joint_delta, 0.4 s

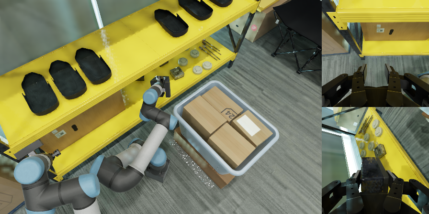R joints -277 -129 127 -141 -82 67, 119 -649 404, 4 -81 -58, -32 54 -78, 46. L joints -232 -108 66 -76 -79 -20, 370 72 618, 43 -24 -87, -49 -87 0, 35. Camera -183 142 1503, 19 -48 -86, -93 -38 0

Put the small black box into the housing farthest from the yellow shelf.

R421531202944560222460 L500500500500500500501
